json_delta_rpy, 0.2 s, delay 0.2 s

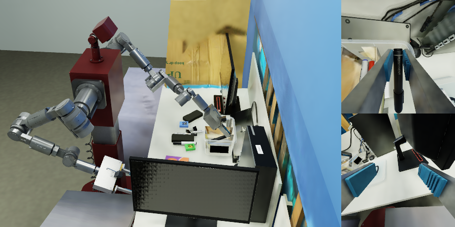R 227 -385 163, 93 0 -36, -12 -94 -32, 74. L 644 48 143, 68 -19 -71, -8 -98 18, 17. Camera 503 -1498 1314, -9 82 -56, 99 10 0

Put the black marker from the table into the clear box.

{"left": {"position": {"x": 1.3, "y": 0.8, "z": -6.3}, "rotation": {"roll": 0.2, "pitch": -0.6, "yaw": -0.1}, "grip": 0.00}}
